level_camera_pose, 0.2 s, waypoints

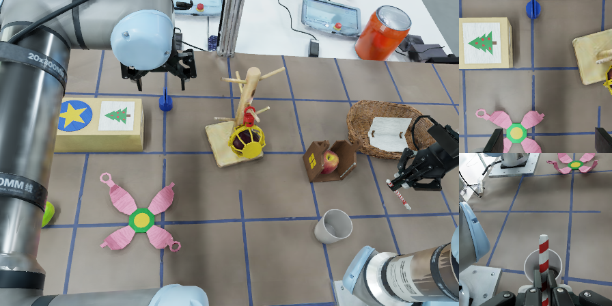R 519 692 347, -66 67 -33, -27 20 94, 9. L -71 568 489, 4 100 5, 99 -5 10, 88. Camera 954, 12 86 50, 99 -14 0
R630673337434567467473520594009 L482642372504600505599495510088

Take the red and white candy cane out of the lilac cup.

R634680339438572469473518595000
